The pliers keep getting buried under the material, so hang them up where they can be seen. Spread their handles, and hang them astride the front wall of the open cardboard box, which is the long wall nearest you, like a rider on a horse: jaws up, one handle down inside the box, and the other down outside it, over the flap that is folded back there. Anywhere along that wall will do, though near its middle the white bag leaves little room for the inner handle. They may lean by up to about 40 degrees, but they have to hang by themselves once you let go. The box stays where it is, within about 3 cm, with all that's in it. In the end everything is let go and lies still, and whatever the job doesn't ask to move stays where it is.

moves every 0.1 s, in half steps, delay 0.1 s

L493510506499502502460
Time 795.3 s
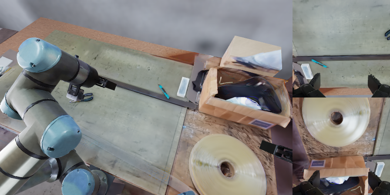C557 R603620276520588543409501541088 L455621345521588543409501541088

L486520510499504502460
L465550526496510507460
L450570536495516512460
L429598550490522517460
L422608556490526517460
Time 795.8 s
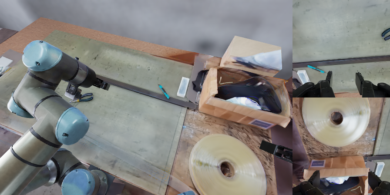C557 R603620276520588543409501541088 L448630350519590540412498547041

L413620561488528518466
L415620562488528518481
L413620561488528518494
L415620560488528518500
L413620561488530516500
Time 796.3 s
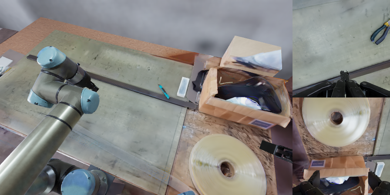C557 R603620276520588543409501541088 L429656364513595528425491565001

L415620560486530516500
L413618563487530514500
L415616562487528514500
L413616563487528512500
L413616561485530512500
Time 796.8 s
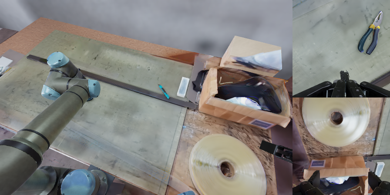C557 R603620276520588543409501541088 L410683377507598516443491582001

L413618561484530510500
L413618563484530510500
L424606556488526507500
L430592550489524507500
L453564533493516504500
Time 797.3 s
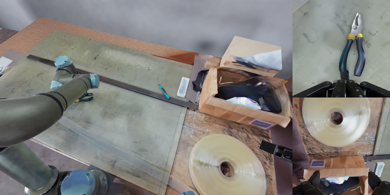C557 R603620276520588543409501541088 L391708391502600504463497593001

L467544523493510504500
L486518510
L493508504
hold
hold
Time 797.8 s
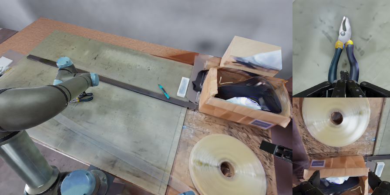C557 R603620276520588543409501541088 L386715394500600500469500595001

L502512499500502500500
L504524499
L504534499
L504534499
L504532499
L504528499
L502518499
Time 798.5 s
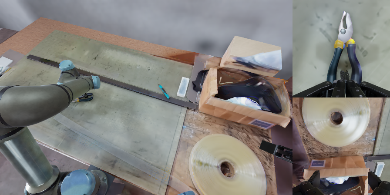C557 R603620276520588543409501541088 L387722394500600500470500595001

L500508500
hold
hold
hold
L500502500500502500540
L500502500500502500540
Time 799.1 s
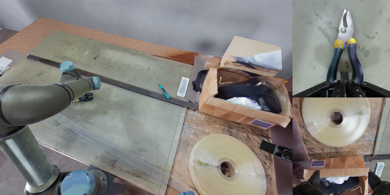C557 R603620276520588543409501541088 L387723394500600500470500595001

L500500500500502500540
L500500500500500500540
L500500500500500500531
L500500500500500500519
L500500500500500500506
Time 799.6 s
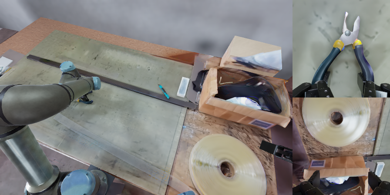C557 R603620276520588543409501541088 L387723394500600500471500596056

hold
hold
hold
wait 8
L500486500500500500479
L500474500500500500479
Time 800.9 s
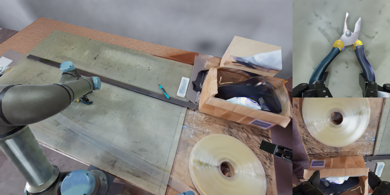C557 R603620276520588543409501541088 L387723394500600500471500596059

L497458490502518499480
L493452481502536499500
L483466461502572499500
L478484450500594500500
L479504452500588500500
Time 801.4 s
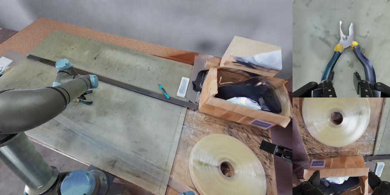C557 R603620276520588543409501541088 L385716390500600500499500600039

L484510465501568502500
L491524484501532502500
L496532493500514500500
L498534501
L499530498
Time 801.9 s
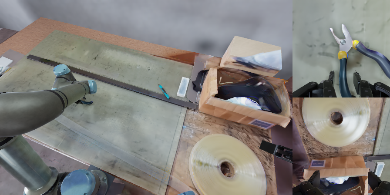C557 R603620276520588543409501541088 L383720384500600500536500593039

L499516498
L500508500
hold
hold
hold
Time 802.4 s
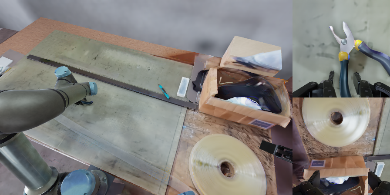C557 R603620276520588543409501541088 L383723384500600500536500593039

hold
R500500500500500500460 L500498500502500499462
R500500500500500500460 L500498500502500499462
R500500500500500500460 L500498500500500500464
R500500500500500500464 L500498500500500500480
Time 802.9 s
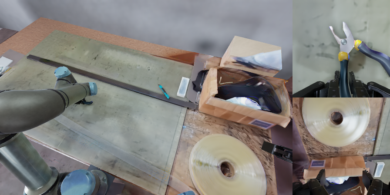C557 R603620276520588543409501541062 L383723384500600500536499593018

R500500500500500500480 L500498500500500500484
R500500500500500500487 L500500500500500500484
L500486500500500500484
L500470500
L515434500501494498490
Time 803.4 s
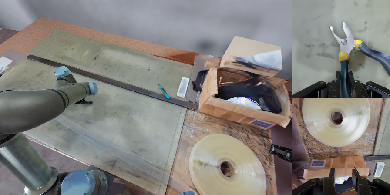C557 R603620276520588543409501541034 L383722384500600500536500593017

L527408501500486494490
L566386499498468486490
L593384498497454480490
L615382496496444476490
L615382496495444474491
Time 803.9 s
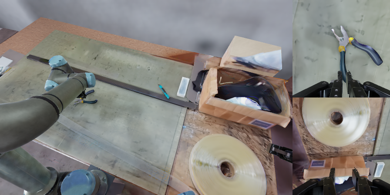C557 R603620276520588543409501541034 L395701383509600500515499599007

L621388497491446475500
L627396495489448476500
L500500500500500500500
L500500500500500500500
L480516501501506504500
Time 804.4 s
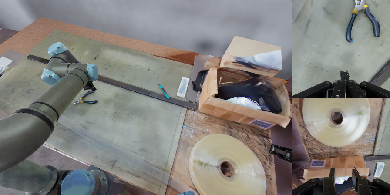C557 R603620276520588543409501541034 L412684383522598500487503599001

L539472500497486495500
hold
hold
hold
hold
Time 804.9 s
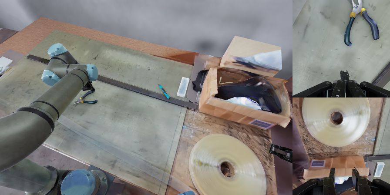C557 R603620276520588543409501541034 L414683383522597500485503599001

L492512500501502502538
L482522501501506504538
L459552503503514510536
L441574503504520514523
L419604505503526520511
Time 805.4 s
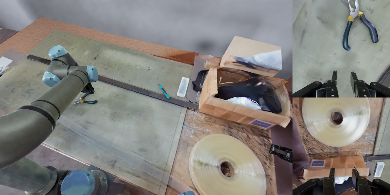C557 R603620276520588543409501541034 L409689383519598500491502600033

L408616506504530524500
L412614505502530522500
L422602502501528520500
L445570502499518513500
L461548502500512508500
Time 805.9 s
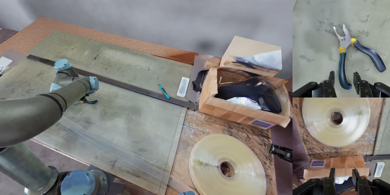C557 R603620276520588543409501541034 L391712384503600500512500599038

L484520500
L492510500
hold
hold
hold
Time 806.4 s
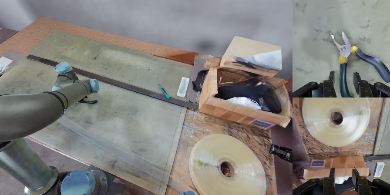C557 R603620276520588543409501541034 L388716384500600500516500599038

L498514501
L498528501501496502500
L500536500
L499534498
L502528499
L500528500
